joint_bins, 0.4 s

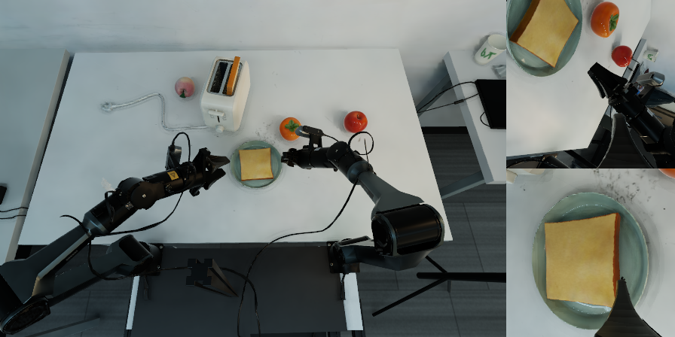R joints 11 85 -39 53 32 -31, 289 -149 86, 31 49 -82, 4 -87 -50, 38. L joints -40 58 -40 -37 22 -60, 208 50 237, 46 -72 -52, 45 -32 84, 36. Camera -50 -33 875, 36 0 -93, -1 -100 -1

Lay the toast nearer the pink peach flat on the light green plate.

127 126 127 127 130 129 102 128 128 128 128 128 128 93
